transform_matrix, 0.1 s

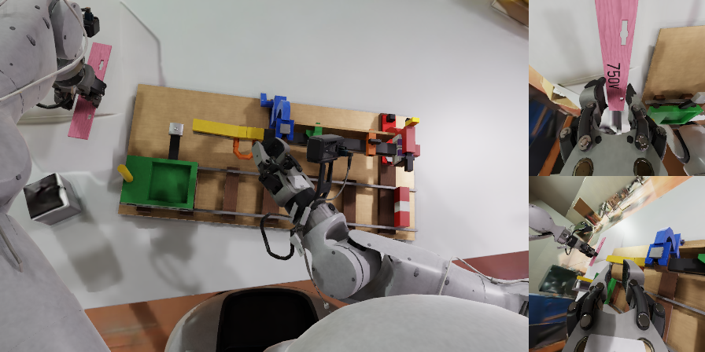R 376 98 163, 84 50 -21, 28 -73 -63, 19. L 494 414 72, 0 0 -100, -16 -99 0, 32. Camera 155 195 868, 23 -14 -96, -3 -99 14
right matrix: 0.465 0.276 0.841 0.376 -0.472 -0.726 0.500 0.098 0.749 -0.629 -0.207 0.163; gripper: 0.019
left matrix: 0.988 -0.157 0.003 0.494 -0.157 -0.988 0.000 0.414 0.003 -0.001 -1.000 0.072; gripper: 0.032

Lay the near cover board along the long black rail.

right matrix: 0.465 0.278 0.841 0.376 -0.473 -0.725 0.501 0.099 0.749 -0.630 -0.206 0.164; gripper: 0.018
left matrix: 0.988 -0.157 0.005 0.495 -0.157 -0.988 0.001 0.414 0.005 -0.001 -1.000 0.075; gripper: 0.000
